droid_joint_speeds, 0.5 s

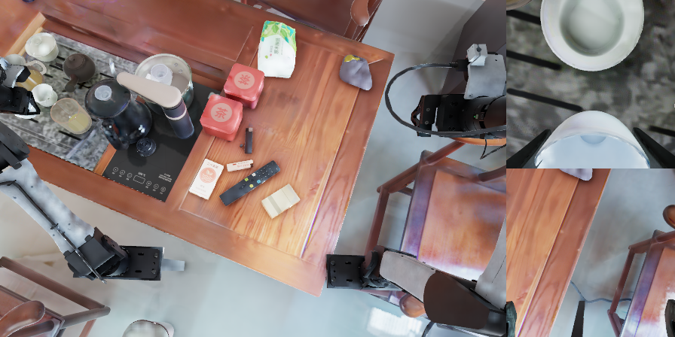R joints -12 77 99 -85 -5 -12, 273 -353 316, 47 -1 -88, 2 -100 2, 98. L joints 41 144 128 -67 6 43, 400 634 28, 15 0 -99, -5 -100 -1, 52. Camera -6 -11 819, 31 0 -95, 4 -100 1

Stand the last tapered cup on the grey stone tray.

[0.00, 0.00, 0.00, 0.00, 0.00, 0.00, 0.00, 0.00, 0.01, -0.07, 0.08, 0.01, 0.00, 0.51]
